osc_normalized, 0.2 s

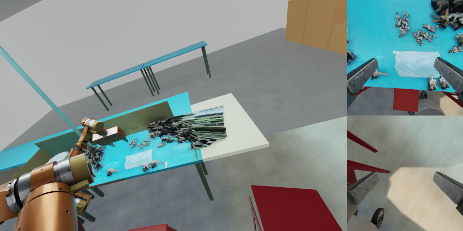R 575 -423 -230, 43 1 -90, 0 -100 -1, 84. L 469 882 163, 28 28 -92, 70 -72 -1, 84. Base. Head 43 41. Camera 286 28 698, 52 67 -54, 60 -73 -33

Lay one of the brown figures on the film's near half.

[0.000, 0.000, 0.000, 0.000, 0.000, 0.000, -0.99, 0.000, 0.000, 0.000, 0.000, 0.000, 0.000, -1.00, 0.060, -0.014, -0.023, 0.000, 0.000]
